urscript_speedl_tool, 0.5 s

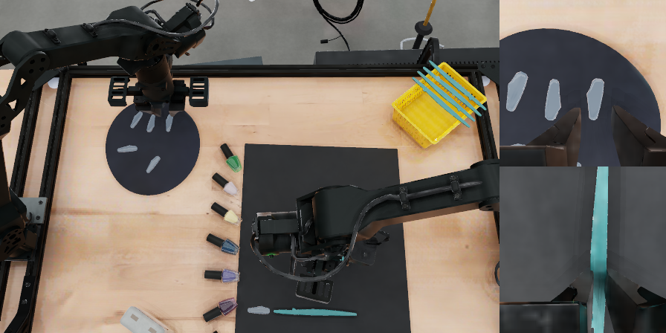R 108 844 171, 4 100 1, -25 2 -97, 6. L -178 843 448, -1 100 -3, 100 1 -1, 18. Camera 887, -1 93 37, 100 2 0

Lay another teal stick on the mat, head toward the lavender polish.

speedl(in_tool([0.008, 0.062, 0.010, 0.00, 0.00, -0.33]), a=5) # right
rq_move(249) # right
speedl(in_tool([0.000, 0.000, 0.000, 0.00, 0.00, 0.00]), a=5) # left
rq_move(196) # left
